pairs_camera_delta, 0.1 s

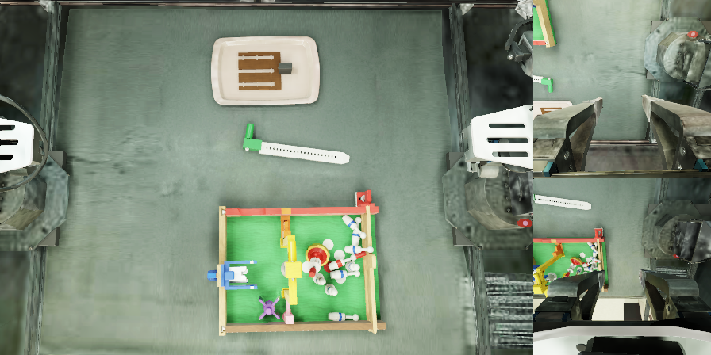R 283 -16 538, -2 19 98, 100 0 2, 42. L -307 -18 527, -2 18 98, -100 1 -2, 42. Camera 858, 2 -18 -98

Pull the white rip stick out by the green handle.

done
